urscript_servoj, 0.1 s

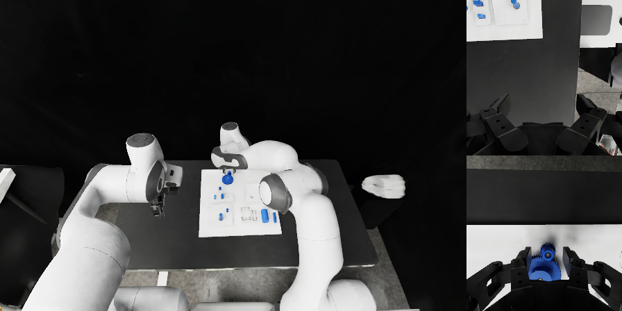R joints 8 52 16 -80 -16 129 -18, 682 4 37, 0 0 -100, 3 -100 0, 41. L joints 0 -40 -1 -153 0 112 45, 331 247 307, -2 1 -100, -100 1 2, 85. Camera -111 21 1093, 65 -3 -76, -2 -100 2
servoj([0.1437, 0.9020, 0.2740, -1.3919, -0.2802, 2.2496, -0.3121]) # right
rq_move(131) # right
servoj([-0.0037, -0.6967, -0.0152, -2.6625, 0.0008, 1.9534, 0.7840]) # left
rq_move(0) # left

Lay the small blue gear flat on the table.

servoj([0.1440, 0.8949, 0.2717, -1.4004, -0.2793, 2.2511, -0.3106]) # right
